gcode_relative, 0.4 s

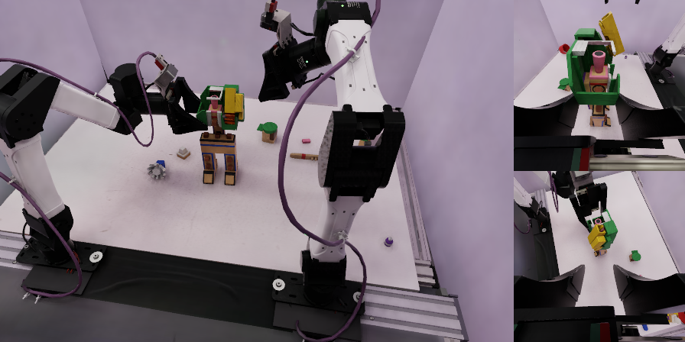R 305 -144 331, 21 83 -51, 97 -25 -2, 60. L 340 22 207, 9 -100 3, -100 -9 1, 67. Camera -346 -219 727, 70 11 -71, 15 -99 0

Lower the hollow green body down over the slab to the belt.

T1 G91 G1 X0.0 Y0.0 Z0.0 A0.0 B0.0 C0.0 S60.3
T2 G91 G1 X-0.6 Y-0.2 Z-13.6 A0.5 B0.0 C0.4 S55.2
